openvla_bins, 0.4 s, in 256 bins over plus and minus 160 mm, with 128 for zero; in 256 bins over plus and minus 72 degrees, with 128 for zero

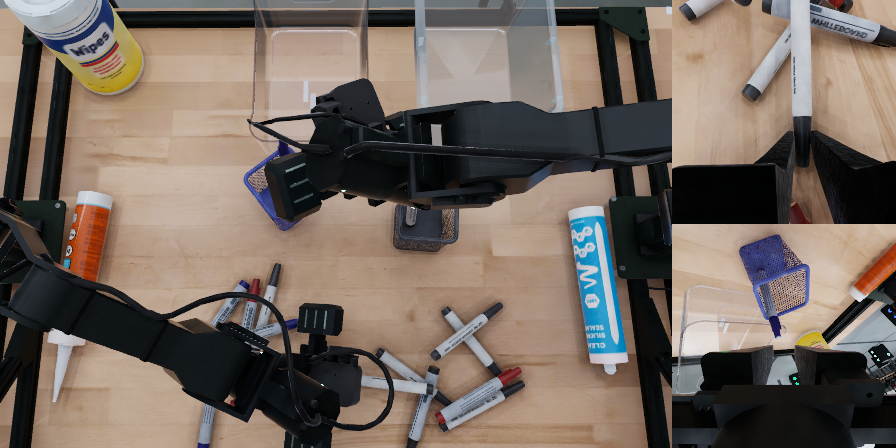R -26 -77 613, -57 -20 79, -79 38 -47, 22. L 14 213 727, 61 24 76, -10 97 -22, 12. Camera 773, 0 -22 -98

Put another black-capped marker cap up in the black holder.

186 183 123 79 129 158 90 128 123 113 129 128 128 0
